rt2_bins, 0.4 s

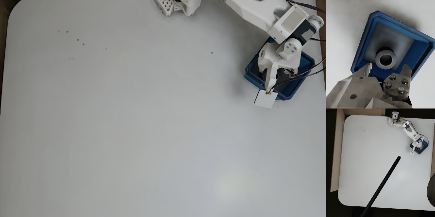R 190 185 53, 2 2 -100, 29 96 3, 52. Camera 363 -49 590, -19 0 -98, 4 100 -1

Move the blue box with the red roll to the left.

0 128 128 121 128 127 128 136
